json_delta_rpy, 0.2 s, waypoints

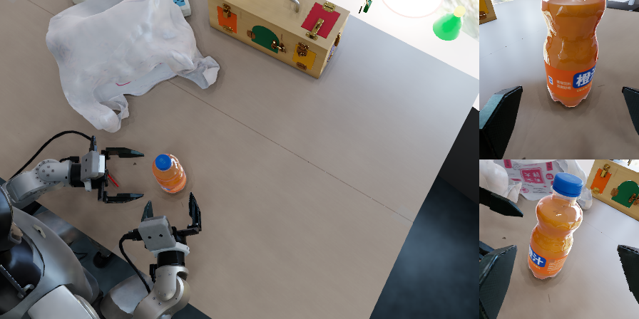R 235 -85 127, 67 71 -21, 74 -64 21, 81. L 236 21 69, 69 -69 -20, -71 -70 -1, 82. Camera 188 -305 971, 22 20 -95, 66 -75 0

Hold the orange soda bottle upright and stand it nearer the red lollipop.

{"right": {"position": {"x": 0.5, "y": -2.3, "z": 35.5}, "rotation": {"roll": -16.5, "pitch": -17.3, "yaw": 7.1}, "grip": 0.94}, "left": {"position": {"x": 24.9, "y": -26.5, "z": -13.5}, "rotation": {"roll": 0.6, "pitch": 1.3, "yaw": -0.3}}}
